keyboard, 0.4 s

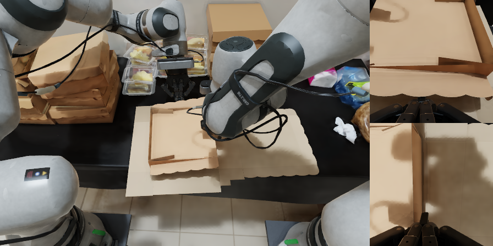R 93 640 410, -1 100 0, 100 1 5, 0. L -40 668 576, 4 77 -64, -100 3 -4, 0. Camera 724, -2 81 59, 100 3 0

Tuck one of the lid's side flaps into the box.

R> x1 L> r9
